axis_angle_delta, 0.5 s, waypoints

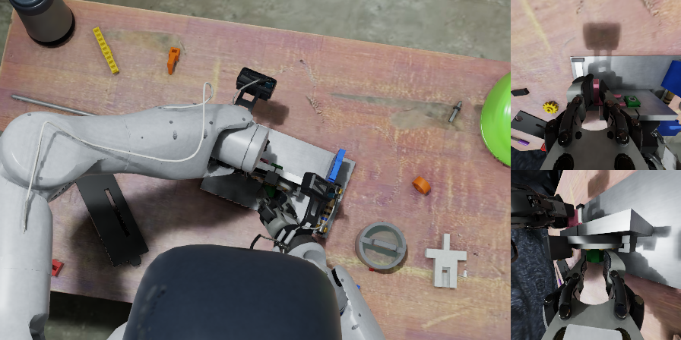R 324 -16 68, 66 45 -60, -17 -69 -71, 30. L 436 36 77, 25 -5 -97, -23 -97 -1, 10. Camera 181 -15 1303, 15 2 -99, 15 -99 0

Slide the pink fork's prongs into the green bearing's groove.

right position: 0.2 0.0 0.0; rotation: 0.64 0.03 -0.77 0.1; gripper: 0.0
left position: -0.6 -0.1 0.0; gripper: 0.0
